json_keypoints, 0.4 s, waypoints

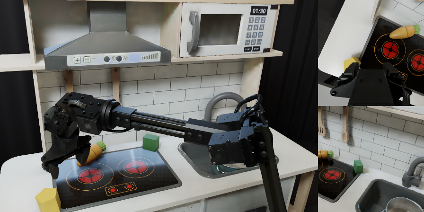R 327 270 152, 39 2 -92, 32 -94 11, 49. Camera -185 331 480, 83 -42 -38, -44 -90 4
{"arm": {"points": [280.4, 267.7, 263.0, 315.7, 302.7, 148.4, 338.0, 237.5, 156.3]}}

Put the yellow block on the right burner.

{"arm": {"points": [276.1, 302.9, 255.8, 303.6, 337.5, 138.9, 329.0, 272.3, 146.7]}}
